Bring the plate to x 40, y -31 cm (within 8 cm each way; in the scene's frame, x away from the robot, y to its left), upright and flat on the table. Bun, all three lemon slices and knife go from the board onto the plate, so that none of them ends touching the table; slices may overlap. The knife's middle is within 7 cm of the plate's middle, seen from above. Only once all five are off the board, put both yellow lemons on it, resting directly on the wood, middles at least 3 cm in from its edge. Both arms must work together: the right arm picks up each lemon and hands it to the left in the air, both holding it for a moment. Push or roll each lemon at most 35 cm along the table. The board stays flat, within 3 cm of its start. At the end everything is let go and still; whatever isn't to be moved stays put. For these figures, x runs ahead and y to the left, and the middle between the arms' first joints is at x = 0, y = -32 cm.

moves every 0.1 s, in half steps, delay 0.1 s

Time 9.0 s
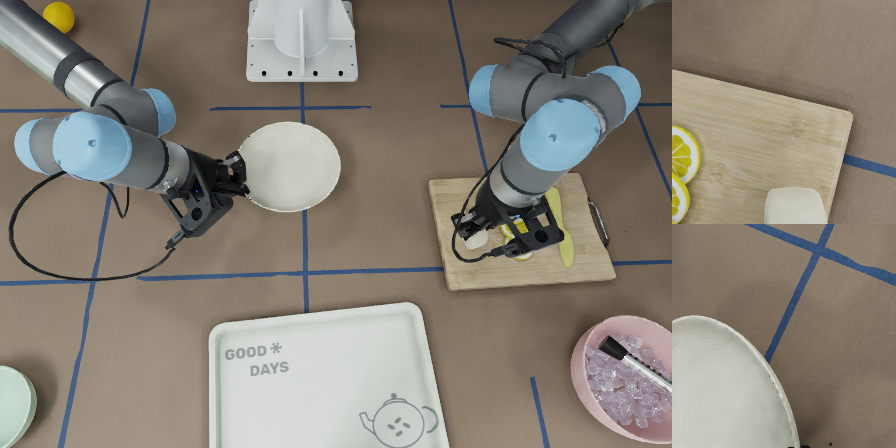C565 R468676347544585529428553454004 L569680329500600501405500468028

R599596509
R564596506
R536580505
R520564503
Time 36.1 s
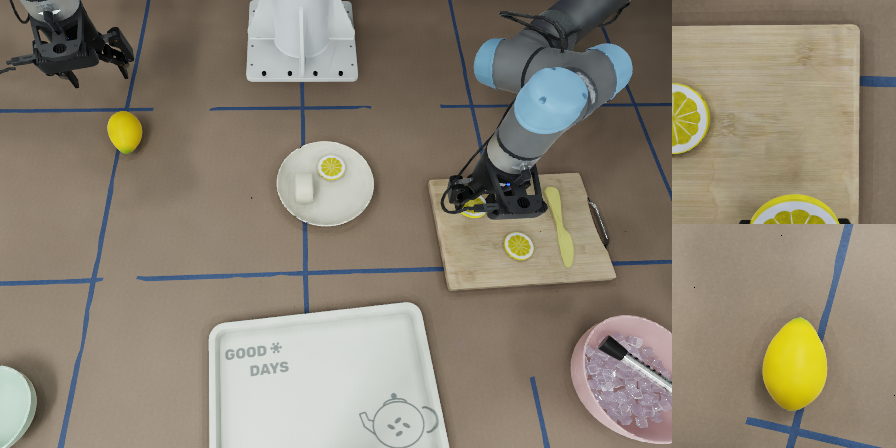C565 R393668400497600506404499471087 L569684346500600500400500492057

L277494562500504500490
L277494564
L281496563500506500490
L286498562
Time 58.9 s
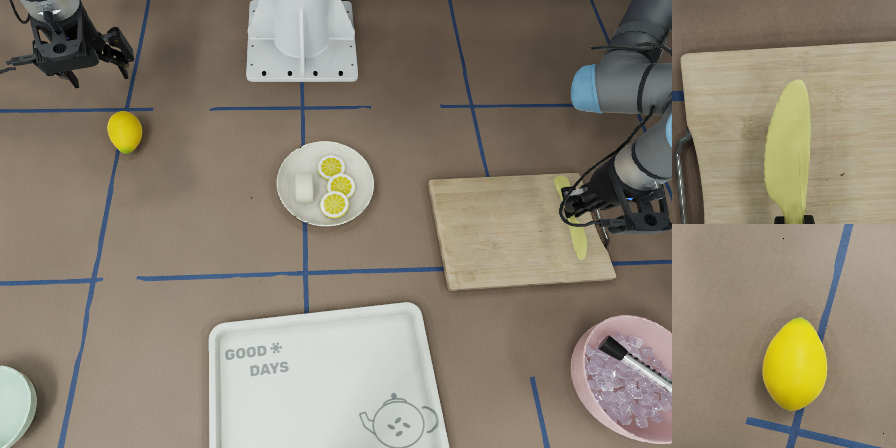C565 R393668400497600506404499471087 L621684343500600507400500496015

hold
hold
L500504500
L500504500
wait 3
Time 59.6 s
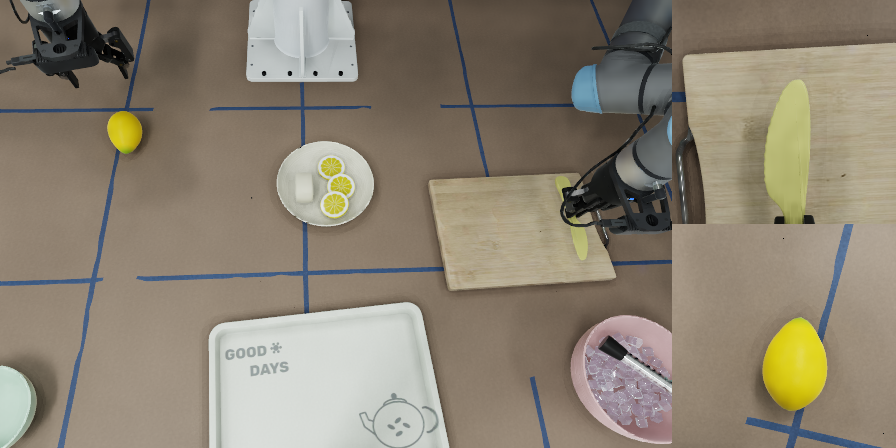C565 R393668400497600506404499471087 L622684343500600507400500496015

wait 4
R502514492498504499500 L485498502
R504530485497508497500 L469498507
R509564471491514496500 L432496513
R514594460487520495500 L398494519
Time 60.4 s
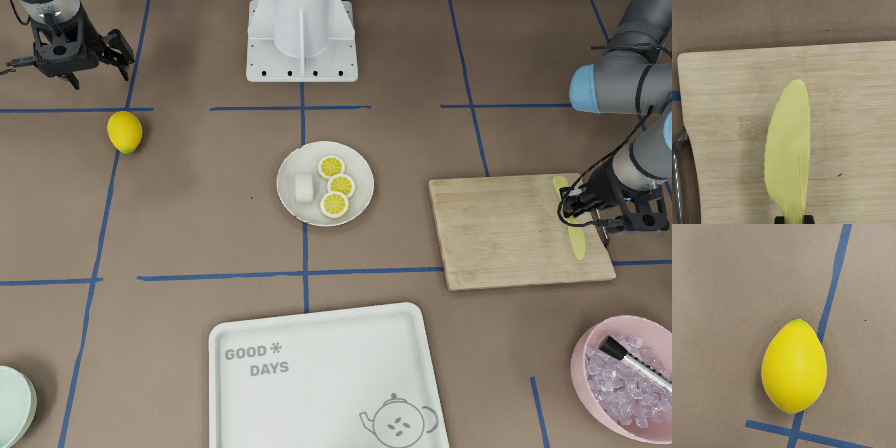C565 R393670398498600505404499473087 L619684344500600507400500496015

R514610462489520495500 L357492527
R510614470491516496500 L325490531
R507606481494510498500 L300488537
R505596489496506499500 L287486540
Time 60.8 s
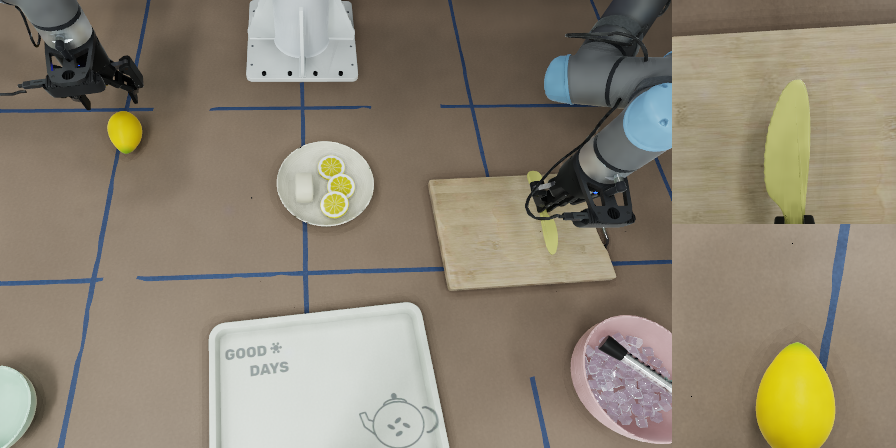C565 R395681395500600501402500480087 L605684346500600507400500496015

R503582495 L278486542
R503572497 L276486543
R502552499498500499460 L274486543
R502534501500500500460 L274486543
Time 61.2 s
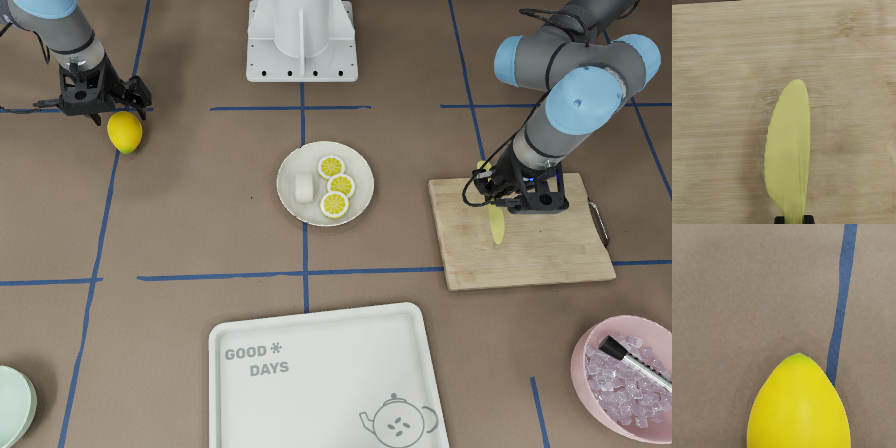C565 R395691394500600500402500481087 L579682351500600507400500496015

R500518500500500500460 L274486543
R500510500 L274486543
R500486500500500500460 L274486543
R502468501500500500460 L274486543
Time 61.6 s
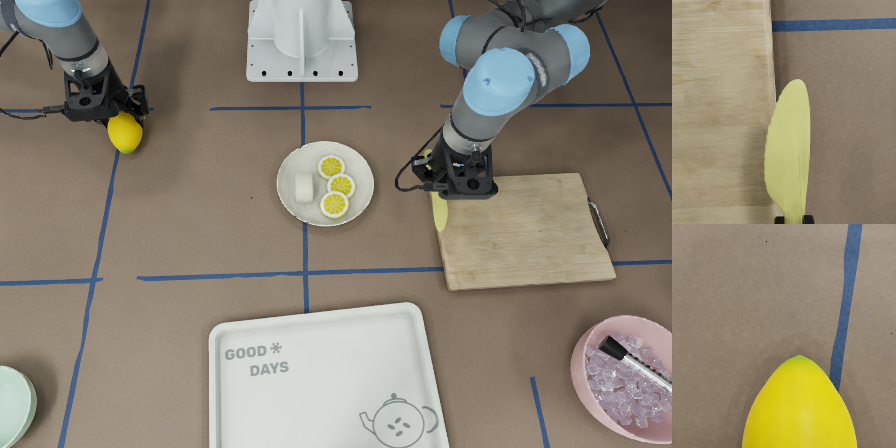C565 R395694393500600500402500481059 L548681356500600507400500497015

R502430501500500500460 L278488544
R500398500500500500460 L280488542
R498396499500500500460 L304504538
R498402499 L327522531
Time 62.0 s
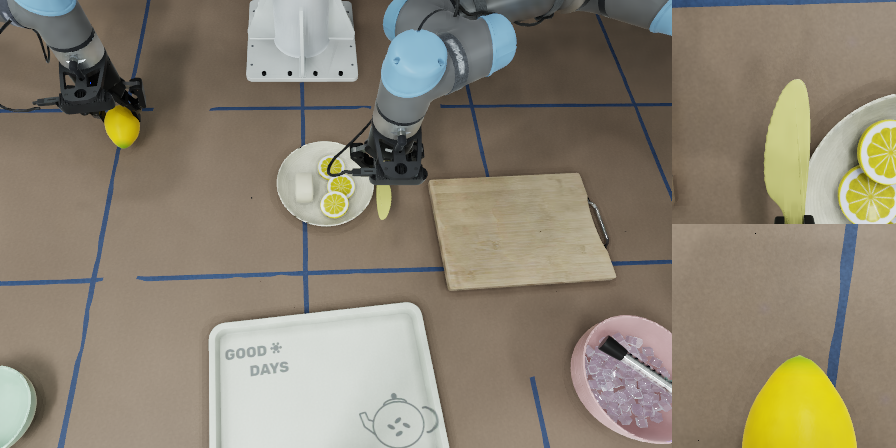C565 R396688393500600500402500481059 L524679361500600507400500497015

R498430499 L370546524
R498454499 L403564516
R498474501 L440566509
R498488501 L464564505
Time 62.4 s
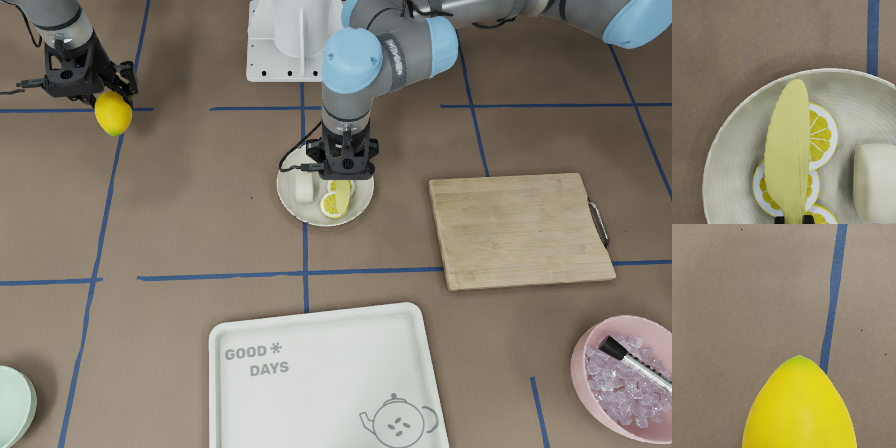C565 R395678393500600500402500481059 L507684364500600507400500496015

R498494501 L481546501
R498500499 L492530500
L496516501
L498508499
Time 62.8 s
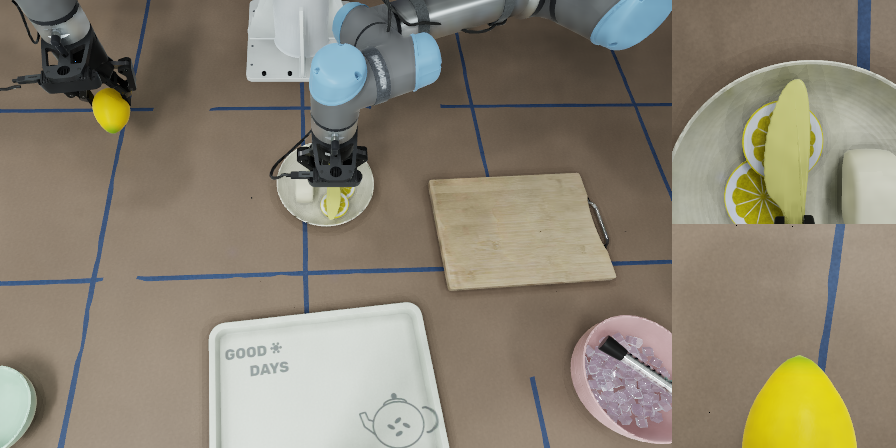C565 R395677394500600500402500481059 L504690364500600507400500496015

R500504500
R500504500
R500504500
R500504500
R500504500
R500504500
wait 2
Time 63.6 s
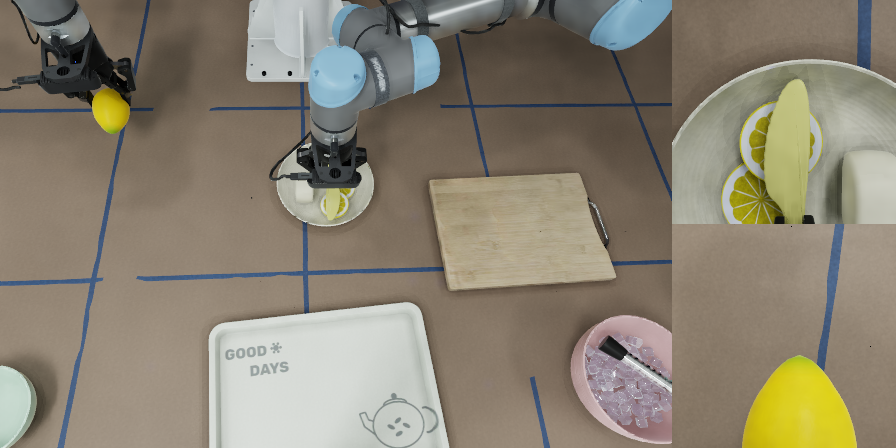C565 R395677393500600500402500481059 L504691364500600507400500496015

hold
hold
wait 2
L500500500500498500515
L500500500500498500515
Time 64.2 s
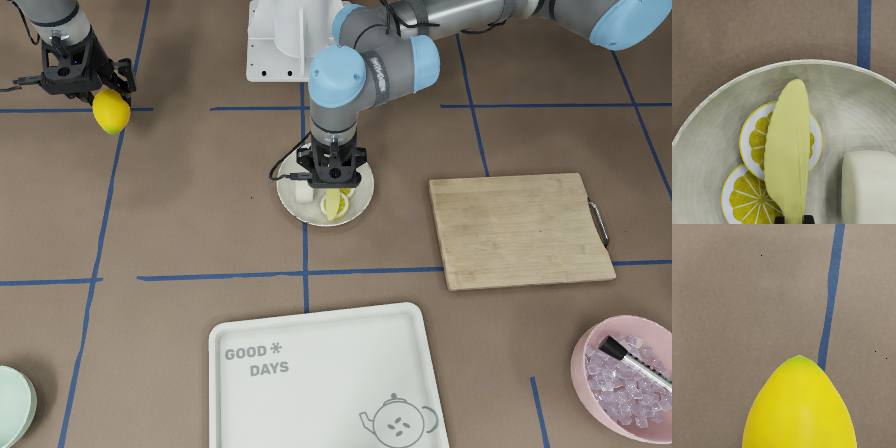C565 R395677393500600500402500481059 L504691364500600507400500496015

L500500500500498500515
L500500500500500500515
L500500500500500500508
hold
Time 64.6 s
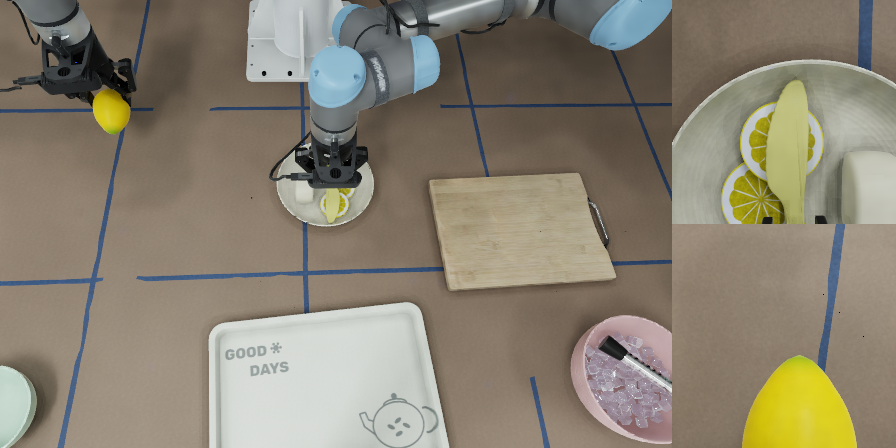C565 R395677393500600500402500481059 L504691364500600507400500496030

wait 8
L502484501
L504468501
R513492497500502492490 L504428501499500510500
R526484494502502484490 L504392501499500520500
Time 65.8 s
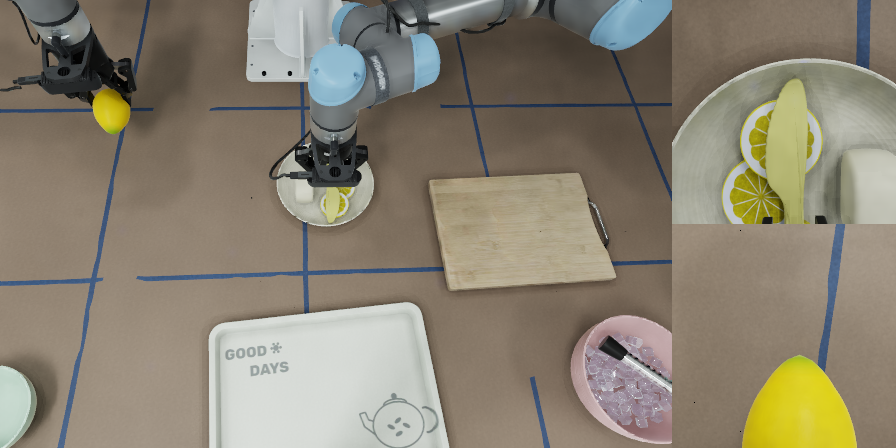C565 R395677393500600500402500481059 L504689365500600507400500496030

R557464488502504468490 L498372501497498543511
R581446484504504452490 L491362504496498563511
R616422476505506433490 L480362505495498581519
R644404471507508417490 L475364508495498592519
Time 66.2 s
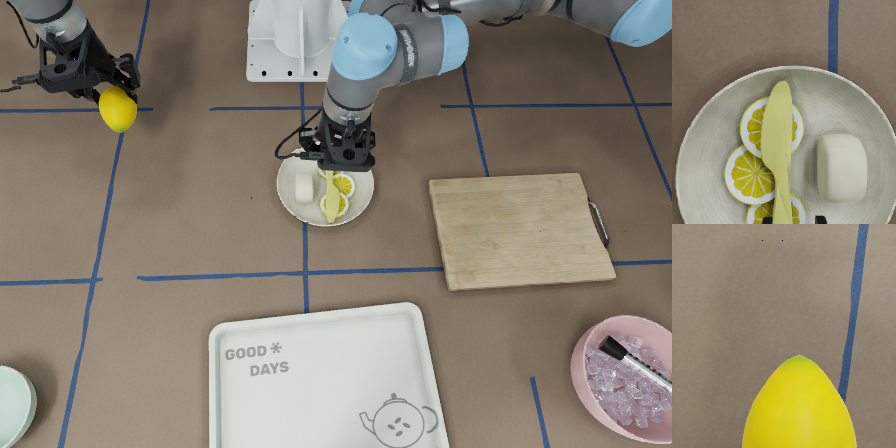C565 R402673392512599501402512483059 L503676365485599506401485496035

R664388466508508405490 L475370510496500596516
R677378463510510397490 L476374512496500596515
R681372462511508395490 L478378513496500594515
R681368464511508393490 L480382511495500592514
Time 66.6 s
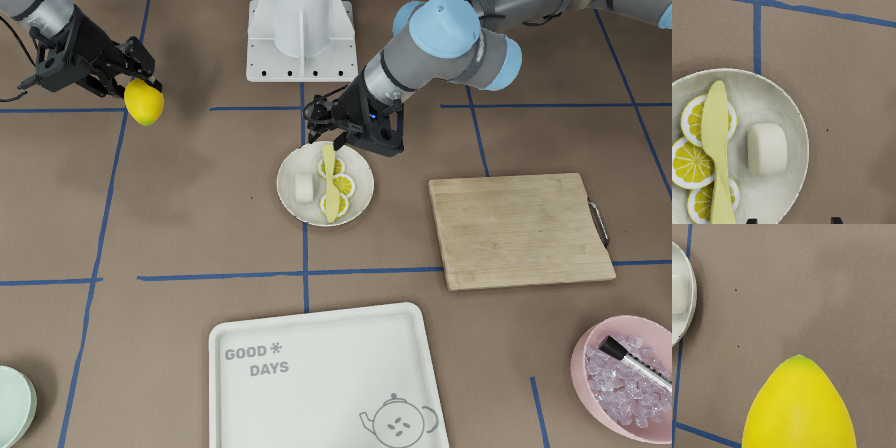C565 R421661388548588502413548487059 L498660365448585504415448496052

R681366464509508393490 L482384512495500590515
R679366464510508391490 L482384512495500592514
R679366464510508391490 L482382512496500594516
R677366463512508391490 L480378511495500598515
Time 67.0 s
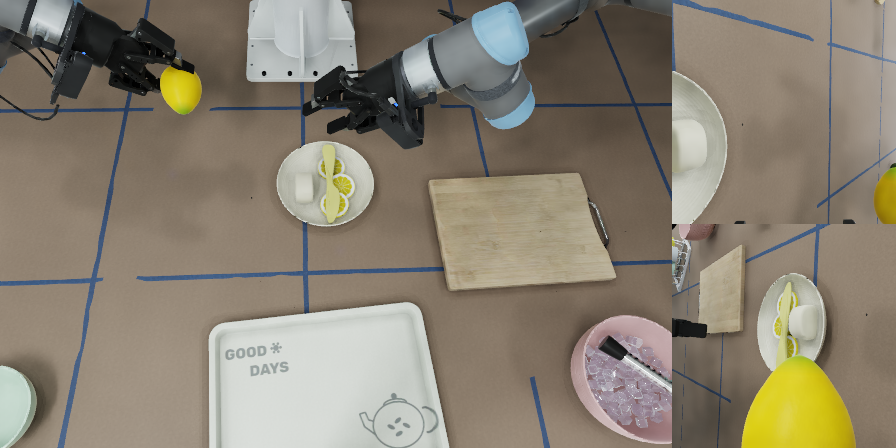C565 R443645383581558502442581492059 L495646366420560502440420497066

R663376468512508400490 L481378510495500598516
R648386472511508410490 L480378511496500596515
R615410478508506428490 L484400512498500580510
R589430484506504444490 L489418510499500566509
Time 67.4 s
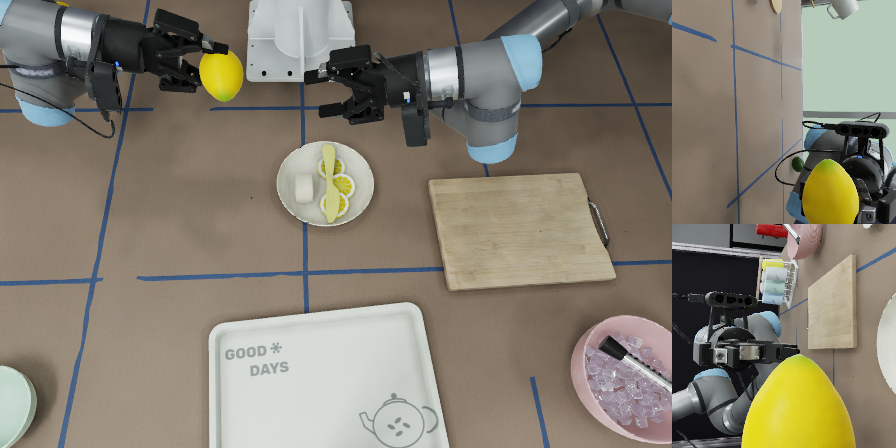C565 R465629378599516500484599498059 L492630367402519501481402500084

R558456490505502464490 L494446509499500543500
R534474494504502478490 L497468505499500527500
R519488499503500488490 L499482504500500515500
R510494501 L499492502500500506500
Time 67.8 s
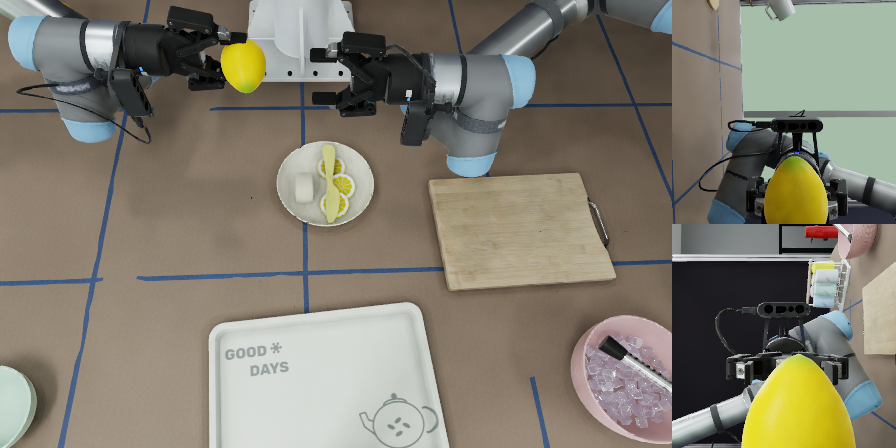C565 R472624377600502499498600499059 L491624368400502500498400500088

R506498502
hold
hold
hold
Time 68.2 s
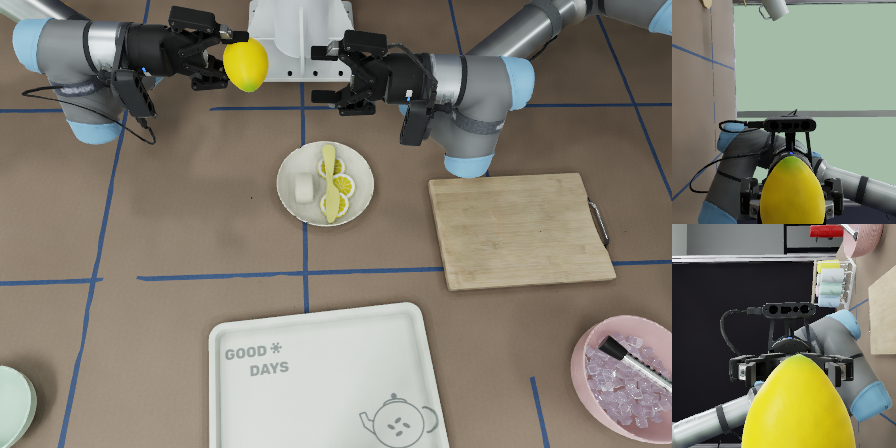C565 R473623377600500499500600500059 L491623368400500501500400500088

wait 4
L485500500
L473500501
L440500501
L411500500
L395500500
L388500500
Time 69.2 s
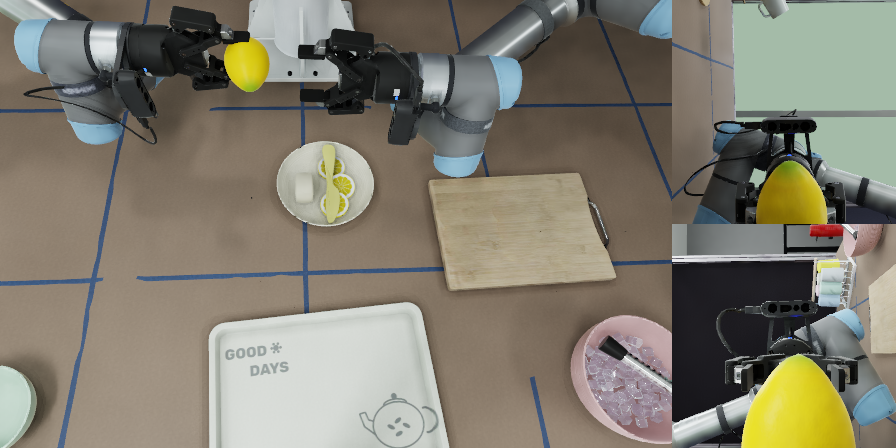C565 R473623377600500500500600500059 L483623368400500501500400500088

L399500501
L411502502
L425502501
L438502500
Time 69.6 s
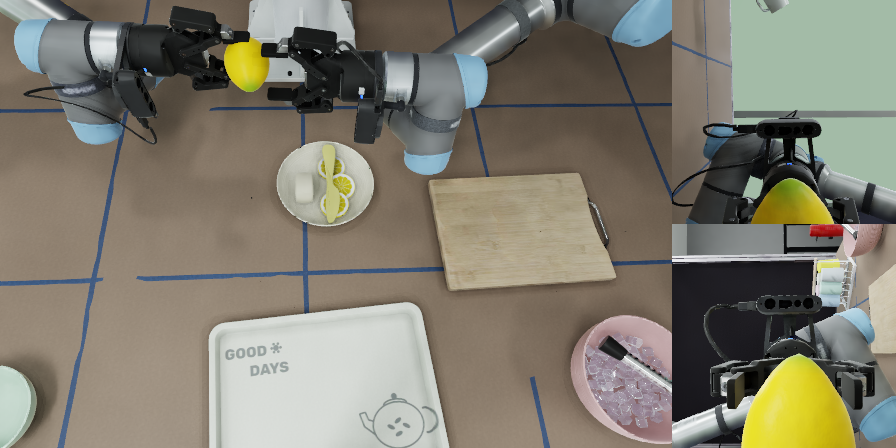C565 R473623377600500500500600500059 L472623369400500501500400500088

L457500499500500500460
L471500499500500500460
L484500498500500500460
L492502500
